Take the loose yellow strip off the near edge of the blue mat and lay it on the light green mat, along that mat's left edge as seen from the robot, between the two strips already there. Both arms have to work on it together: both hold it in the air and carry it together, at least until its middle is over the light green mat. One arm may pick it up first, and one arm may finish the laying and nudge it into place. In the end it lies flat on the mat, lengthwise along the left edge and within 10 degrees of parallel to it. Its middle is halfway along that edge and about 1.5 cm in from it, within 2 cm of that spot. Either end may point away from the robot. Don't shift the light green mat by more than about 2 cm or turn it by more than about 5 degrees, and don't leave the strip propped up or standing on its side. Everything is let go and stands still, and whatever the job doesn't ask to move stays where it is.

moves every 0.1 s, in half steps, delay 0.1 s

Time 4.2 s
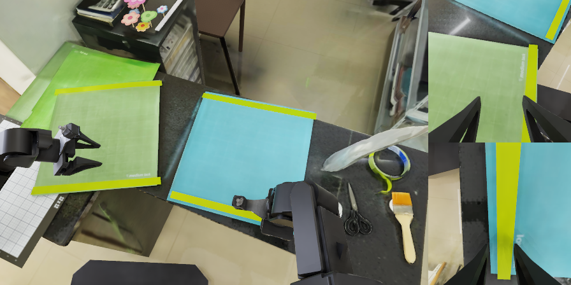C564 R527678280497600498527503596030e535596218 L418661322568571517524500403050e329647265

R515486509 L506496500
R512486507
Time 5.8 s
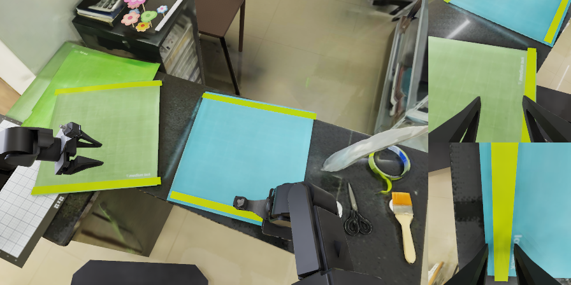C564 R528679281499600500526501596030e535595219 L419660322569570517523500403050e330647266

R502508498
R500508498
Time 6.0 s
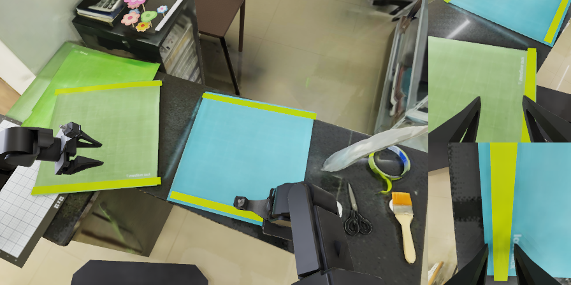C564 R528680281499600500527500596030e535595220 L419660322569570517523500403050e330647266

R500508496
R500508496
R500508496
R502506496
R502506496
R502506496
R500506496
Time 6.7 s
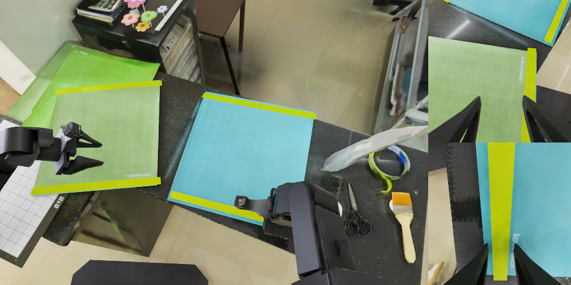C564 R529680281499600500527500596031e535595220 L419660322569570517523500403050e330647266

R500504496
R500504496
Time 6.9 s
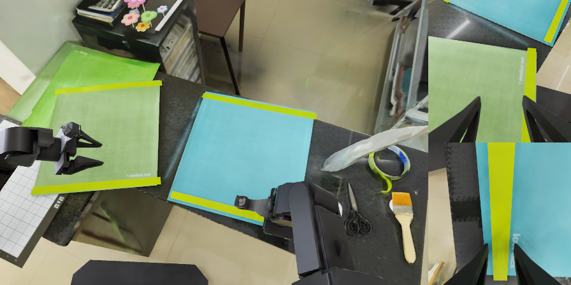C564 R529680281499600500527500596031e535595220 L419660322569570517523500403050e330647266

R498506496
R498504496500500500495
R500504496500500500495
R498504498500500502492
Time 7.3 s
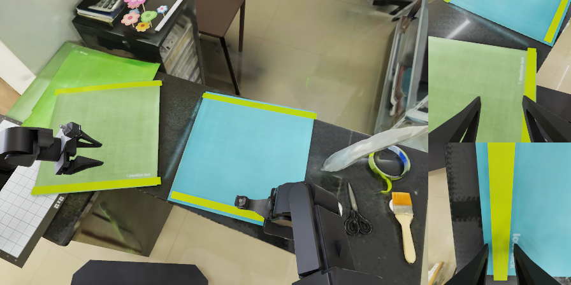C564 R529680282499600500527500596028e535595220 L419660322569570517523500403050e330647266

R498502498500500500492
R498502498500502500492
